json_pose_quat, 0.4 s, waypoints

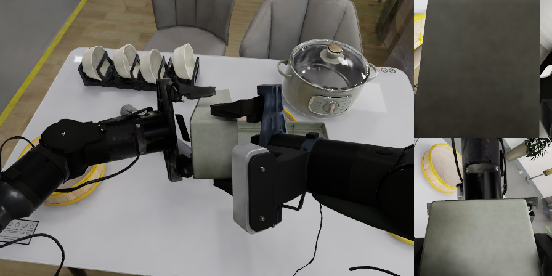R 233 -12 413, 43 76 -48, 64 12 76, 80. L 319 13 349, 44 -87 -22, 63 12 77, 89. Camera 13 -6 734, 59 4 -81, 7 -100 0
{"right": {"position": [0.233, -0.012, 0.413], "rotation": [0.001, -0.426, -0.747, -0.510], "gripper": 0.080}, "left": {"position": [0.319, 0.013, 0.349], "rotation": [0.621, 0.660, 0.417, -0.063], "gripper": 0.089}}

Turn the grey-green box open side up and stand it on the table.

{"right": {"position": [0.226, -0.016, 0.428], "rotation": [-0.001, -0.418, -0.739, -0.528], "gripper": 0.039}, "left": {"position": [0.301, 0.047, 0.355], "rotation": [0.620, 0.667, 0.409, -0.055], "gripper": 0.090}}
